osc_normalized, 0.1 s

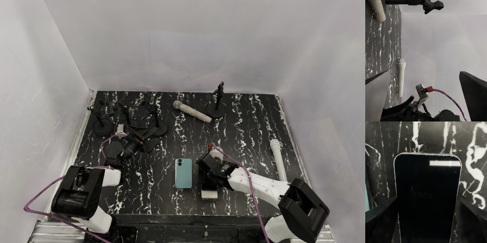R 233 -98 37, 47 4 -88, -1 -100 -5, 71. L 373 148 176, 81 -59 1, 0 0 100, 90. Camera -82 36 943, 57 -1 -82, 1 -100 2

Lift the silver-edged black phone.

[0.017, 0.019, 0.068, 0.083, -0.028, -0.006, 0.34, 0.000, 0.000, 0.000, 0.000, 0.000, 0.000, -1.00]
